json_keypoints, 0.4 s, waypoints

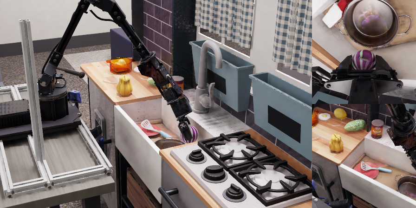R 327 -176 131, 27 -46 -85, 50 82 -28, 46. Camera -195 -1134 697, 37 83 -41, 91 -41 0
{"arm": {"points": [295.1, -120.8, 232.7, 310.6, -202.5, 140.1, 343.2, -148.9, 121.5]}}

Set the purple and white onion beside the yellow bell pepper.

{"arm": {"points": [292.9, -107.5, 242.5, 320.4, -170.8, 143.8, 330.1, -154.3, 138.0]}}
